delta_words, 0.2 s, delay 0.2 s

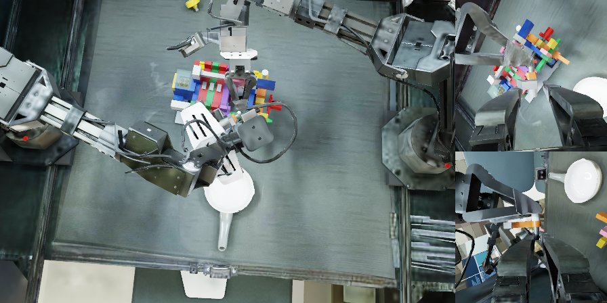R 25 760 264, -3 55 -84, 5 84 54, 5. L -4 774 237, 28 74 60, 48 44 -76, 25. Camera 1031, 0 97 23, 100 0 0

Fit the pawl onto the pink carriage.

R right 0 close 5 L left 1 away 1 tipaway 0 close 3
